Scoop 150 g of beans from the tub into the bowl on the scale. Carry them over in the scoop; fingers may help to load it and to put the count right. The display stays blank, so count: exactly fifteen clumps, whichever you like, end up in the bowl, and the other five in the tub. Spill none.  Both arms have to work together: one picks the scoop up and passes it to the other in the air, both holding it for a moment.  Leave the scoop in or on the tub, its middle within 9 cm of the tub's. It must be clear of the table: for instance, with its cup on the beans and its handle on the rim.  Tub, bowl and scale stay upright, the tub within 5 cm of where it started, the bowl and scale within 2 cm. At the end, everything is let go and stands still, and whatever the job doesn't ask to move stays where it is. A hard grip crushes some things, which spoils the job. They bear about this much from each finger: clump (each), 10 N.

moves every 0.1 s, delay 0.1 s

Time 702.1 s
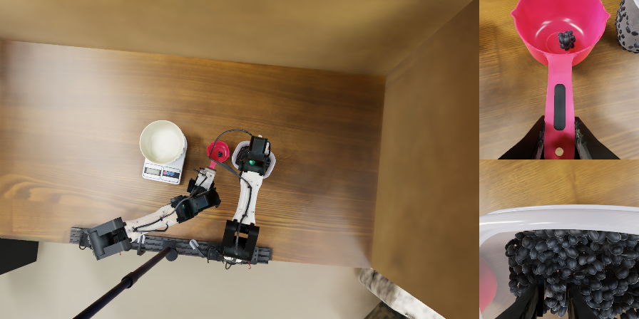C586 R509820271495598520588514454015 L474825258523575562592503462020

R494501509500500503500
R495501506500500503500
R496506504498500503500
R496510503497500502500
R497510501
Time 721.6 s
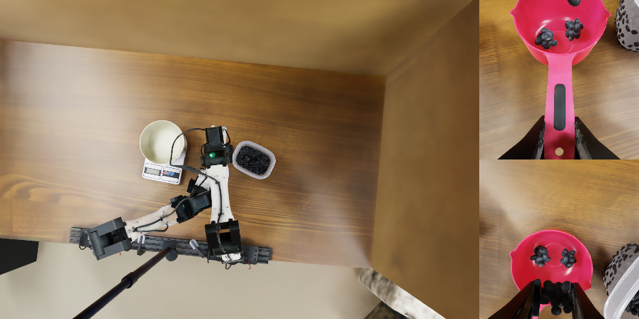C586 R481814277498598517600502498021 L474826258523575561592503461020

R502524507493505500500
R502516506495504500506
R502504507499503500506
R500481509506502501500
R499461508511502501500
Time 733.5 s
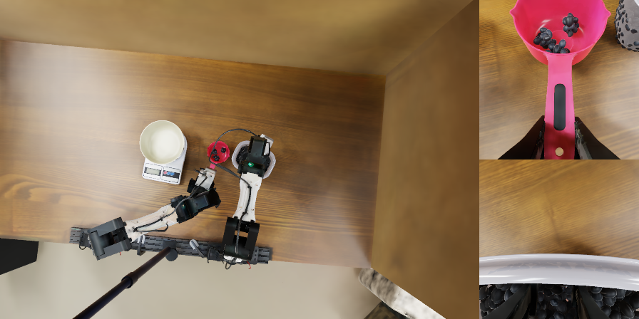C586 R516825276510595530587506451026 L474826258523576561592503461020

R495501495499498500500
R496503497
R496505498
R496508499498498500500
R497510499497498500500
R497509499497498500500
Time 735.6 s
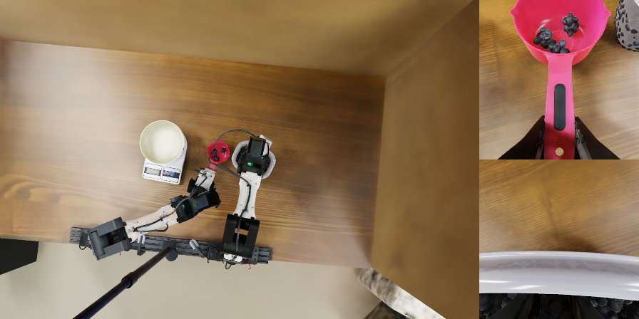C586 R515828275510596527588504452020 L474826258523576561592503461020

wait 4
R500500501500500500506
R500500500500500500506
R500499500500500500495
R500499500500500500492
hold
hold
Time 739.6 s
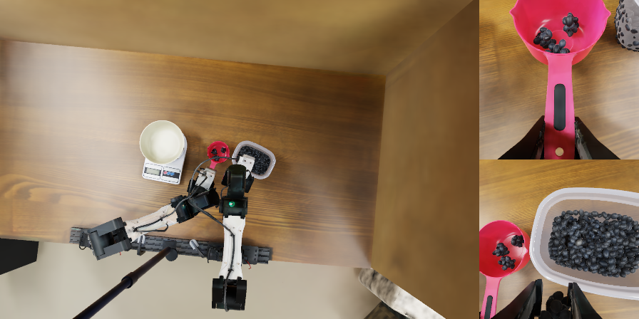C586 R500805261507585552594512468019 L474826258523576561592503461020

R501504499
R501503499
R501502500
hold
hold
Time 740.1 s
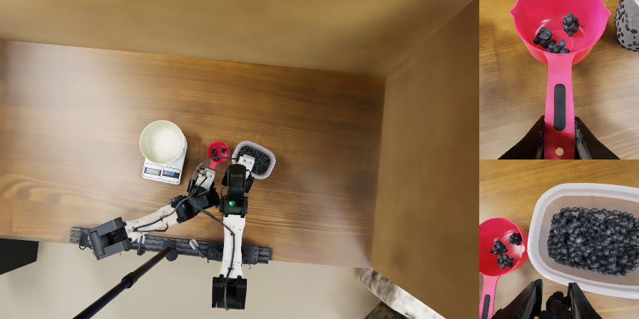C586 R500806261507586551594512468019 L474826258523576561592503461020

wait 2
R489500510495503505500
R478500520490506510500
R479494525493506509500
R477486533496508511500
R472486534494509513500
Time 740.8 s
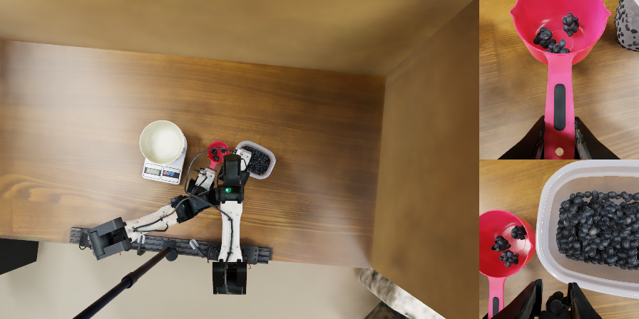C586 R495809264504593536591512460019 L474826258523576561592503461020

R475488530496508512500
R472491530495509513500
R470491531492510515500
R474491530495508512500
R477505526493507511500
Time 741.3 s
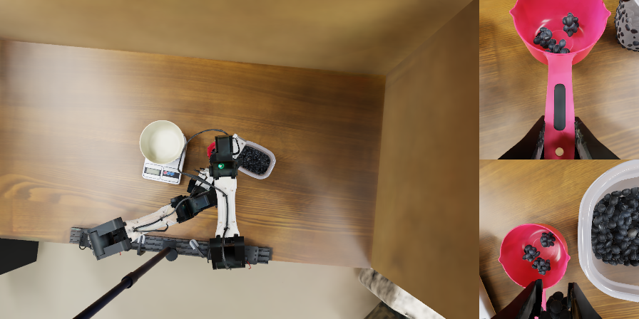C586 R485809275494597522584517448019 L474826258523576561592503461020

R480515522490507510500
R485528519489506508500
R491535511489504506500
R494520508494502504500
R496505509499501503508
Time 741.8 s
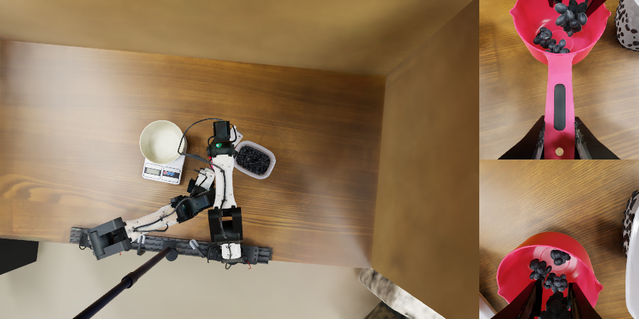C586 R482822278490599504579510440019 L474826258523576561592503461020

R496495511502501503508
R495477511507500503500
R494463510511499503500
R493448510515499503500
R492437509519499504500
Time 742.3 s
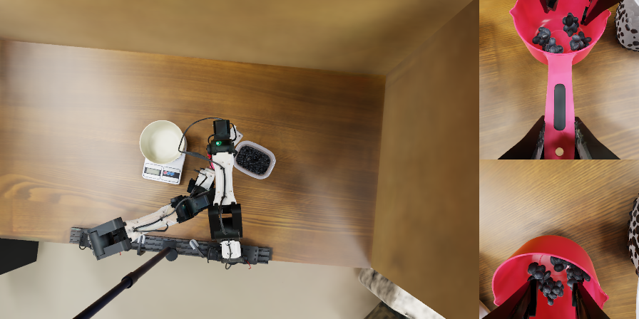C586 R481817279489599508579514440026 L474826258523576561592503461020

R508451503515494501500
R524472495509489498500
R529491491504487497500
R537496489503484495500
R538493489505482494500
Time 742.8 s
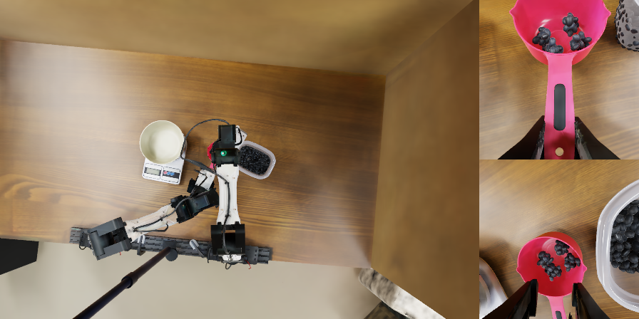C586 R488808277490598517583518448026 L474826258523576561592503461020

R534489492506482495500
R536489493506481494500
R538491492506480493500
R535492492505482494500
R528504495502483495500
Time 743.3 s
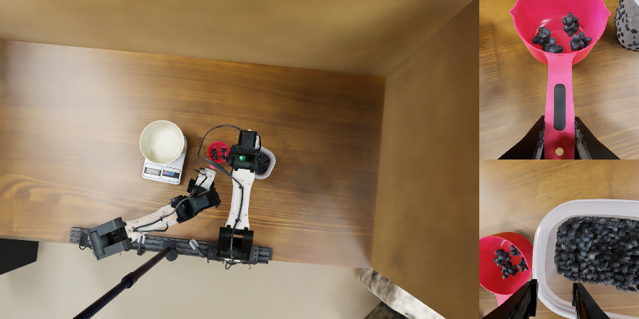C586 R504809272492598517592513464026 L474826258523576561592503461020

R522516497498484497500
R515518498497488498500
R508525500494491500500
R503526502494494501500
R501524504495496502500
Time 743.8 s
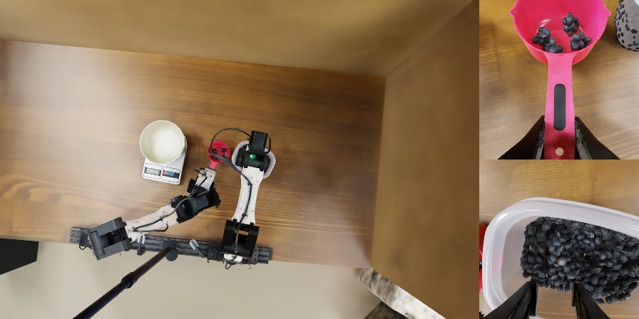C586 R508817269492599508596510474026 L474826258523576561592503461020

R501514506498497501500
R502504508501497500500
R502497509503497500500
R503496510504498500500
R503496510504498500500
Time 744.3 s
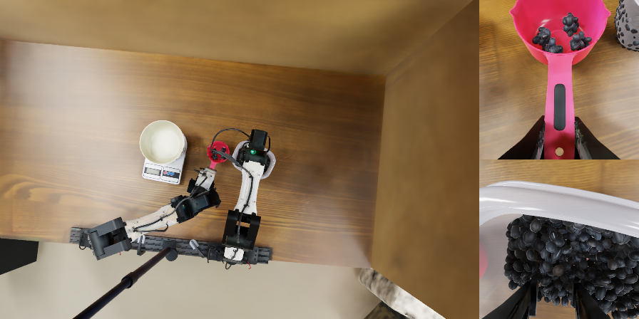C586 R508821268491600503596510475026 L474826258523576561592503461020

R502496509503498500500
R502496508503498500500
R501503506501499501500
R500508504499499501500
R499511502497500501500
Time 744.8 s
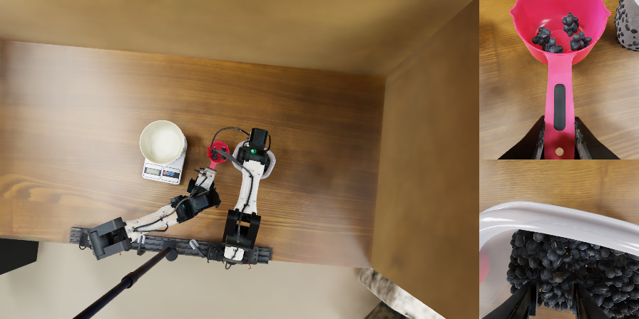C586 R509822270491600505597510477026 L474826258523576561592503461020

R500508501
R500506501499500501500
R499505502499500501500
R499508501498500501500
R499509500497500501500
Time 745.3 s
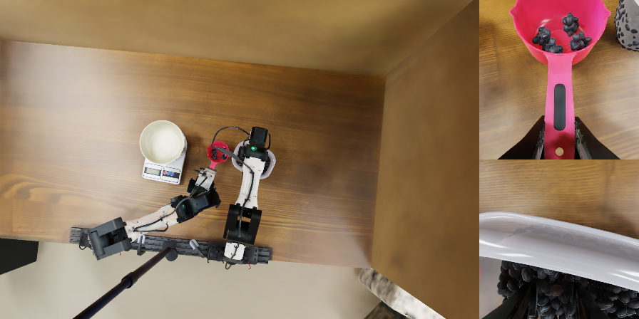C586 R509825271491600502597510477026 L474826258523576561592503461020

R498509499
R498505500
R498503499
R498502499
R498501499
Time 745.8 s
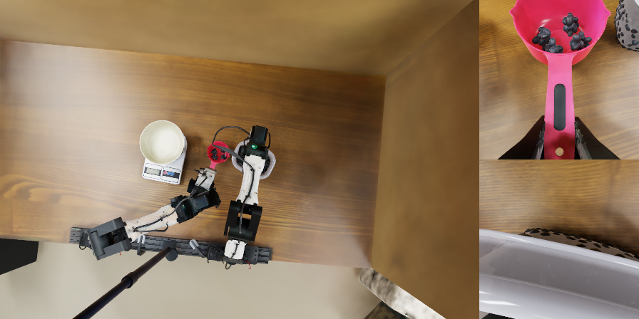C586 R509827271490600500597510477026 L474826258523576561592503461020

R498501499499500500494
R499501499499500500494
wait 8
R500496502501500500500
R501491503503501500500
R503481503506501499500
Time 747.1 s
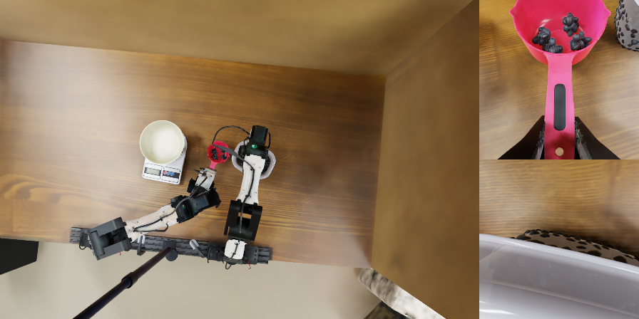C586 R509827271490600500597510477021 L474826258523576561592503461020

R504471503509501498500
R503452499514501497500
R504437493517502496500
R494443478515500497500
R485456465511498498500
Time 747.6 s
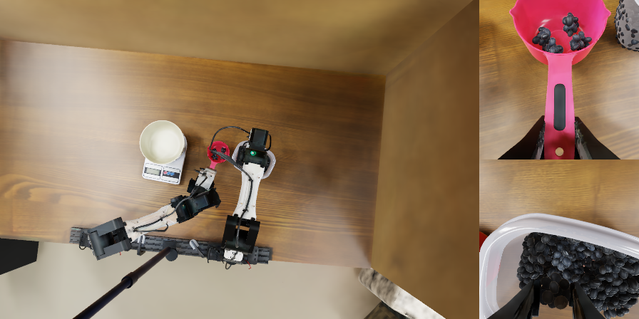C586 R509810271494598517597510479021 L474826258523576561592503461020

R485479470505498499500
R491492482
R495500491
R496502492
R497501493
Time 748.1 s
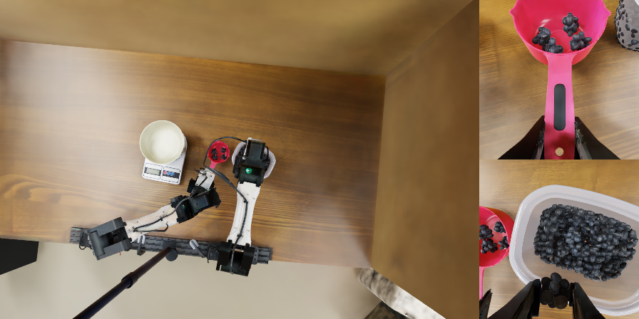C586 R507805266495598521598510480021 L474826258523576561592503461020

R497501493
R498499495
R498497498
R499497500
hold
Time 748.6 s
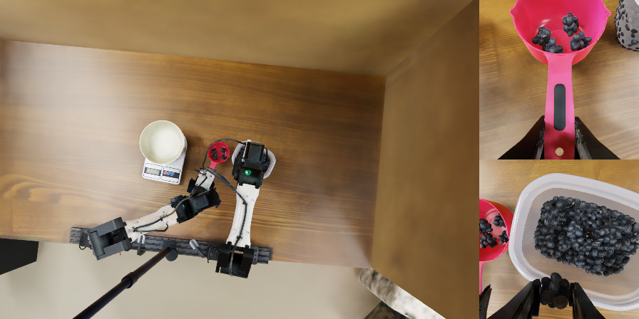C586 R506805264494598521598510481021 L474826258523576561592503461020

hold
hold
R487500506499499500500
R473500513498497500500
R470500516498497500500
R470501521497498500500
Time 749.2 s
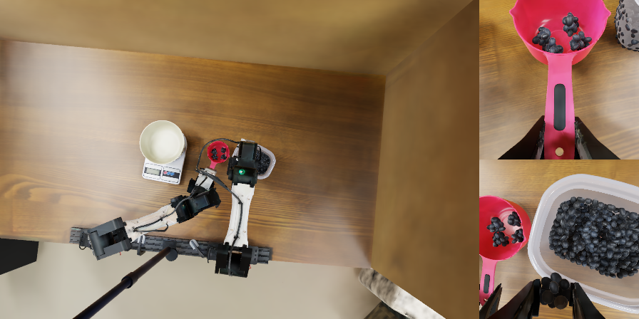C586 R498805266493598520598511485021 L474826258523576561592503461020

R470501522497498499500
R472501521497498499500
R471504521496499499500
R471507522495499498500
R475508520496499498500
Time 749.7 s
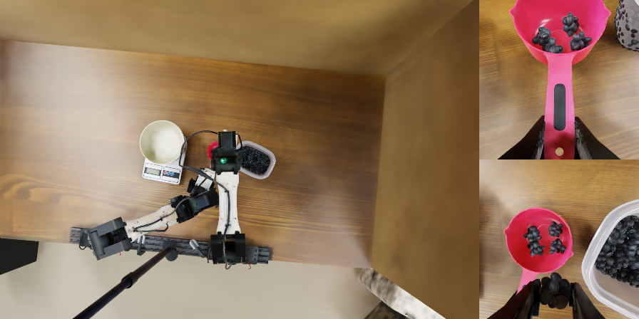C586 R484806273492598516599510490021 L474826258523576561592503461020

R485519515493500498500
R493528511491502497500
R500538508488502497500
R502541505488502497500
R504528505492501498505
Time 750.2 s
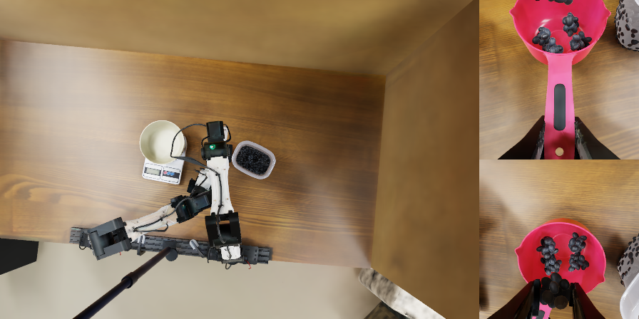C586 R479817275493600503599507489021 L474826258523576561592503461020

R503515506496501498505
R502486508504500499500
R500466508510500500500
R508455502515500498500
R517448496519500496500
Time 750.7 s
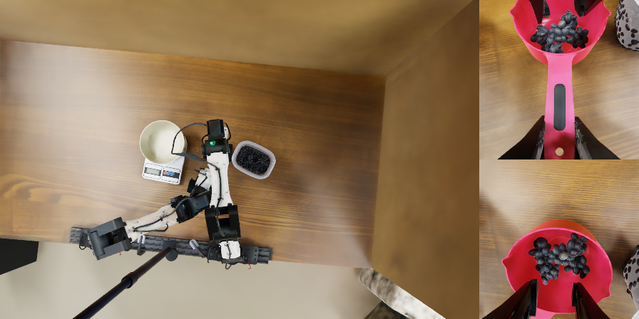C586 R480814276493600507599508489026 L474826258523576561592503461020

R529465487517500492500
R538485481512500489500
R540500481507501488500
R543502481506501488500
R541499482507500488500
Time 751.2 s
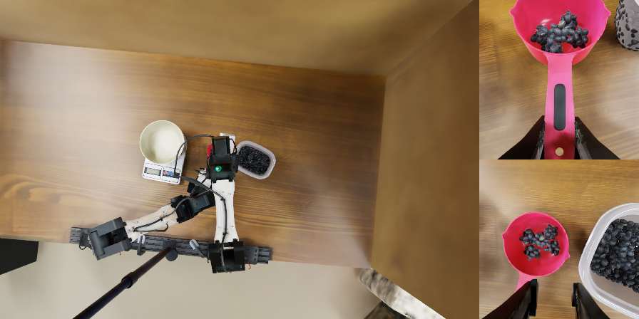C586 R490805269502596528599501488026 L474826258523576561592503461020

R540497482507500488500
R528497489505500490500
R524499490503499491500
R523501492502499492500
R524500490502500493500
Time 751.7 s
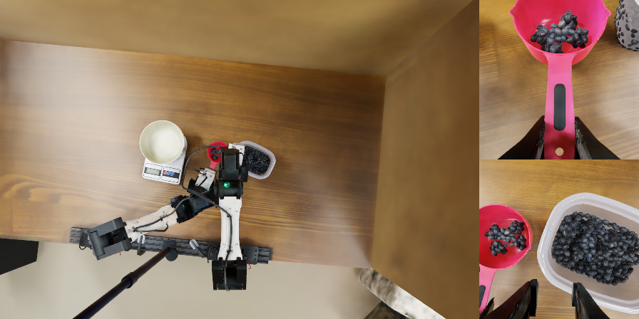C586 R499805264511592536599493487026 L474826258523576561592503461020

R521499492502500494500
R517499494502500494500
R516500495501500495500
R515500495501500495500
R515500495501500495500
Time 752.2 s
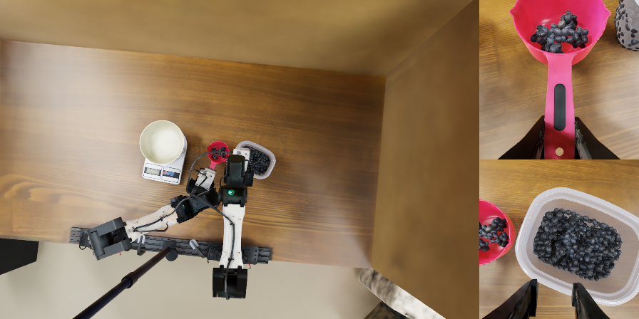C586 R504804262515590540598489486026 L474826258523576561592503461020

R515500494501500495500
R513500495500500496500
R510501497500500496500
R508501499499500497500
R507501499
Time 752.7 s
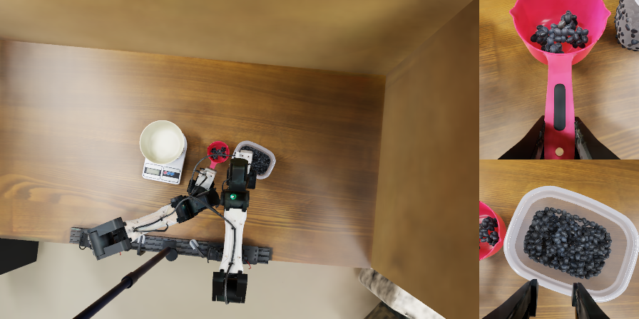C586 R506804260518589542598487485026 L474826258523576561592503461020

R507501499
R507501499
R506501499
R503501500
hold
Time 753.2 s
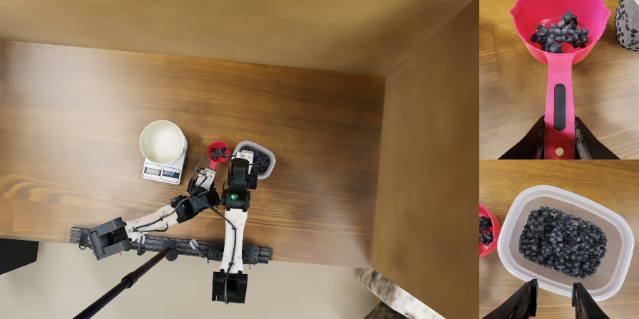C586 R508804260519589542598486485026 L474826258523576561592503461020

hold
hold
hold
hold
R500498501
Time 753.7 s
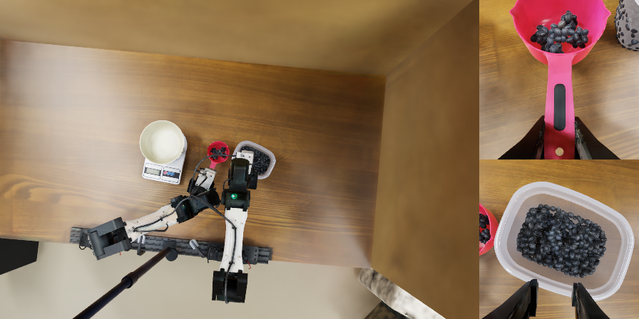C586 R508805260520589541598485486026 L474826258523576561592503461020

R500498501
R500498502
R503509510496502505500
R506521518491504511500
R506531523487505515500
R502533523486505518500
R497520517492503514500
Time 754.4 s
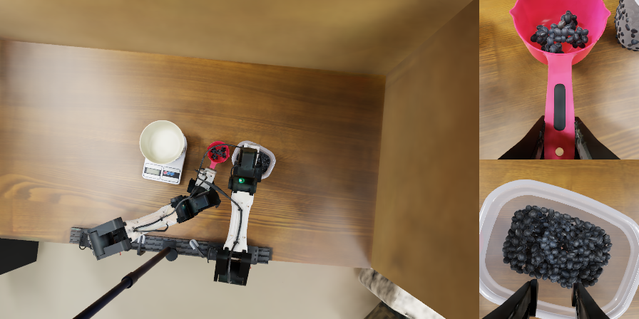C586 R512813265513596525598492482026 L474826258523576561592503461020

R496517516495503513500
R495516514495503511500
R497520514494503511500
R495516507495503509500
R495507504498502506500
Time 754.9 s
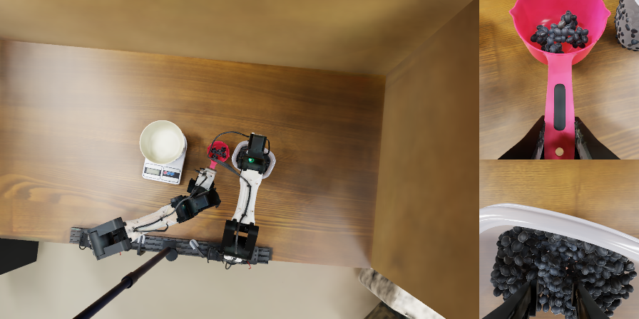C586 R513821271502599514598501479026 L474826258523576561592503461020

R495500503501502504500
R495500503501501503500
R495501502501501503500
R496501502501501503500
R496500501
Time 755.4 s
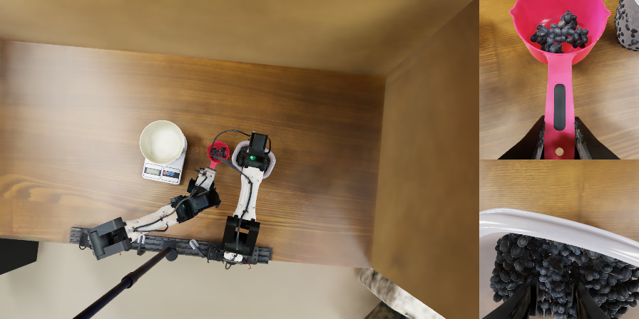C586 R512821271500599515598503479026 L474826258523576561592503461020

R497506502499501502500
R498510502497501501500
R499513502497500501500
R499509501
R499506502498499500500
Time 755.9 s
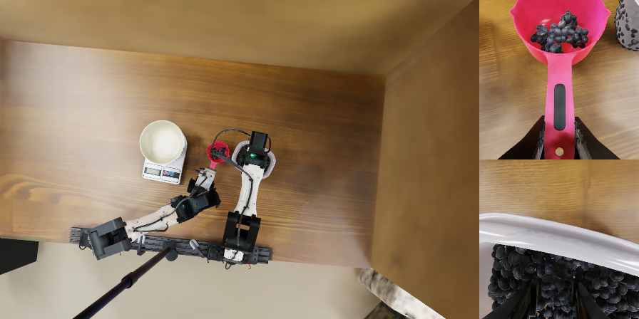C586 R512824271498599512597505477026 L474826258523576561592503461020

R500506503
R499509502498499500500
R499510501497499500500
R499509501
R499506501
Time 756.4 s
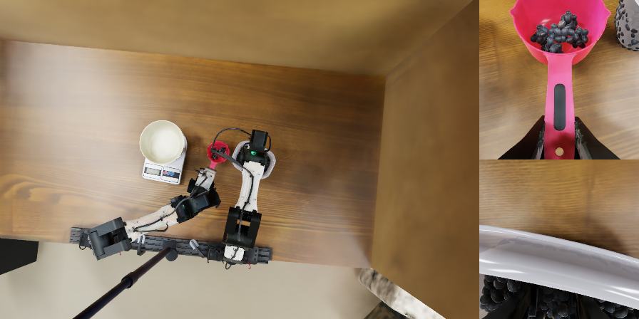C586 R512827272497600509597505477026 L474826258523576561592503461020

R499502501
hold
hold
R499501501500499500494
R500501501500499500494
hold
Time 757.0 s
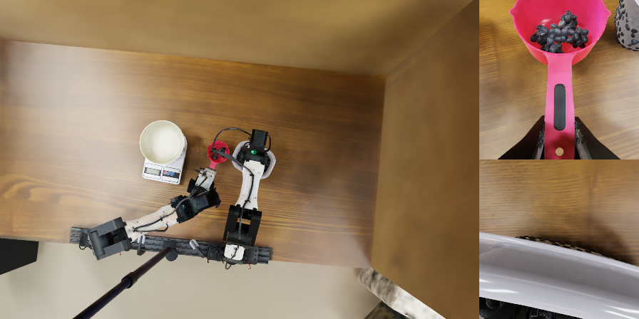C586 R512827272497600509597505477021 L474826258523576561592503461020

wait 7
R500495501501500499500
R501491501503500499500
R502481501505501499500
R502470500508501498500
R502456496512501497500
R501447491514501497500
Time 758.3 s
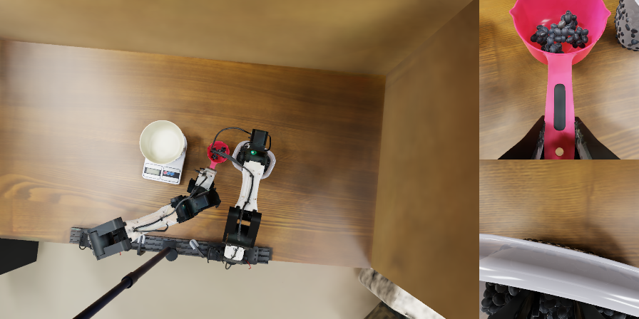C586 R512822274498599515597505478021 L474826258523576561592503461020

R495453480512500497500
R490464472509499498500
R488480471505498499500
R489490476502498499500
R489496480
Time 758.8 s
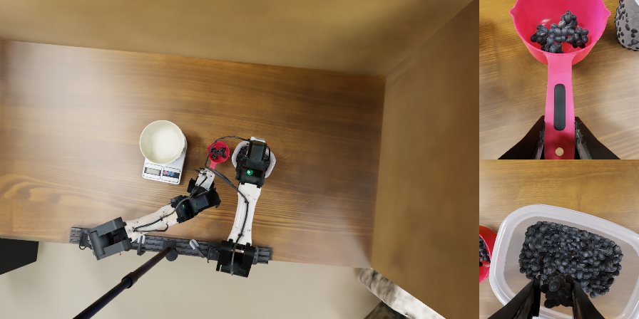C586 R510807268501596529598505479021 L474826258523576561592503461020

R490498482500498500500
R492497483
R492497484
R491497484500499500500
R491498483500499500500
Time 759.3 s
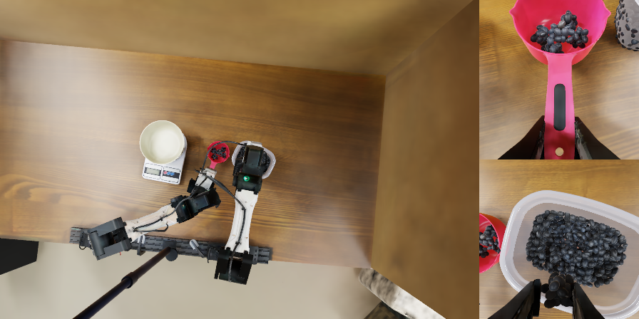C586 R508806265501595530598505481021 L474826258523576561592503461020

R494499485
R496500488
R496501489
R496502489
R497502489
R497501489
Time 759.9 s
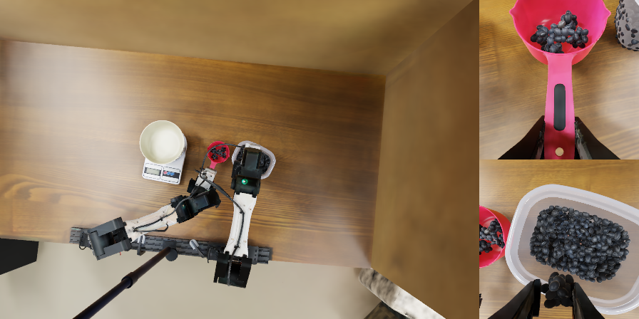C586 R507806263501595530598505482021 L474826258523576561592503461020

R498500493
R498500495
R499501497
R499501498
hold
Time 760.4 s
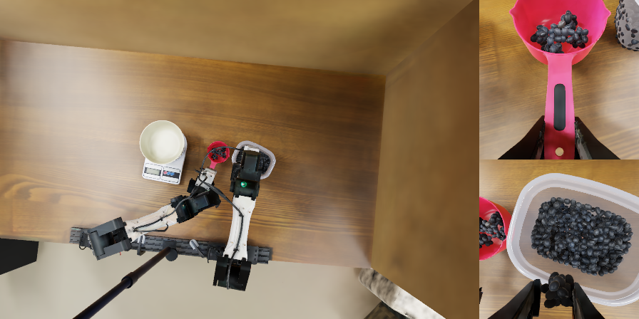C586 R506806261501595530598505483021 L474826258523576561592503461020

hold
R488500508499502502500
R475501516498503504500
R471500522498505504500
R471499529499507505500
R471497532499509505500
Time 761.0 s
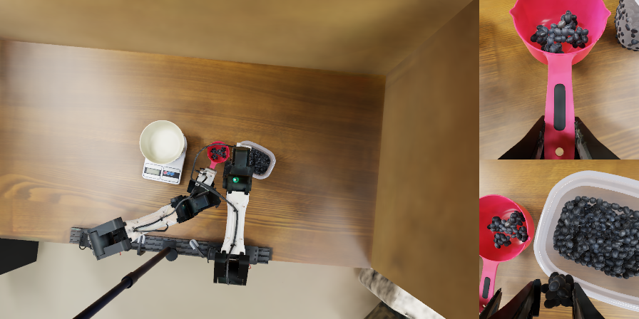C586 R496806265497596527598508482021 L474826258523576561592503461020

R473497530499508504500
R472500530498509504500
R471503531497509505500
R475504529497508504500
R482516523494508503500
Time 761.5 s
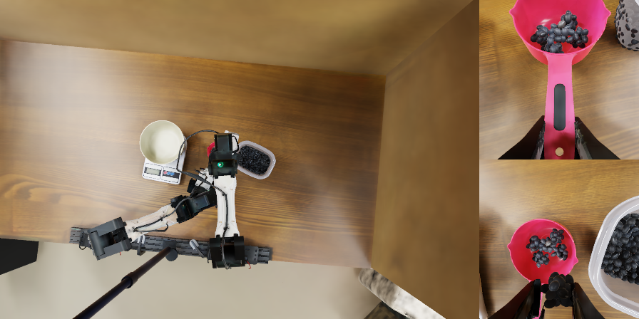C586 R483807275493597523596513474021 L474826258523576561592503461020

R488527519492507502500
R494536514490505501500
R499540509489503500500
R501526508493502500505
R500513509498501500505
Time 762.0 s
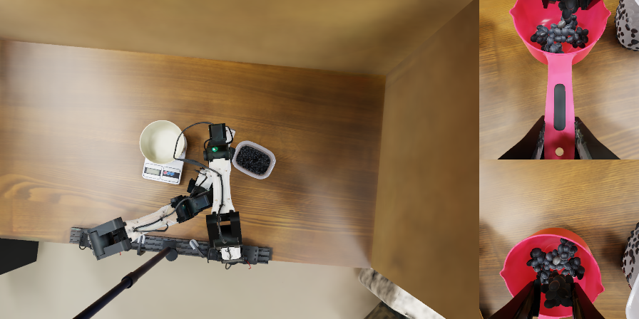C586 R481820277494599509594509467023 L474826258523576561592503461020

R499481511507501501500
R497458511513500501500
R512449503516499498500
R526450493517498494500
R538472483511497490500
